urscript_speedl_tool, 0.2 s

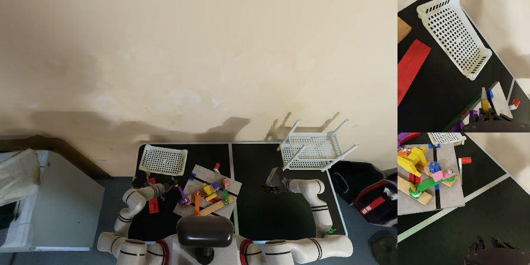R 355 1177 355, -32 90 30, 53 -9 84, 21. L -128 1160 350, 40 81 42, 66 -57 49, 10. Camera 1329, 0 87 50, 100 0 0

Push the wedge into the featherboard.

speedl(in_tool([0.000, 0.000, 0.000, 0.00, 0.00, 0.00]), a=5) # right
rq_move(168) # right
speedl(in_tool([-0.055, 0.108, -0.032, -0.26, -0.14, -0.65]), a=5) # left
rq_move(255) # left
